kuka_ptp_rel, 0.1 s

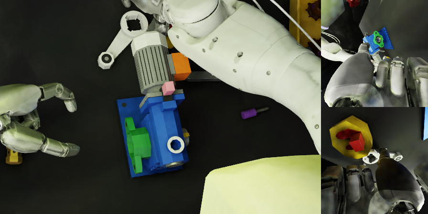R joints 89 4 -46 37 -70 4 -7, 589 19 19, 3 -5 -100, -97 -25 -2, 71, tips -57 -57 201, -54 -139 201, -22 -77 100, -1 -79 92, 17 -86 81. L joints 52 -83 18 117 -64 12 -6, 330 166 149, -27 -72 -64, 91 3 -42, 69, tips -56 59 199, -55 141 200, -21 76 100, 0 78 94, 19 84 83. Camera 140 211 900, 29 -24 -93, -3 -97 24

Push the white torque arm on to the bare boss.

R: PTP_REL {A1 0.11, A2 0.02, A3 -0.11, A4 0.06, A5 0.11, A6 -0.02, A7 -0.01}
R: GRIP(73.6)
L: GRIP(72.4)
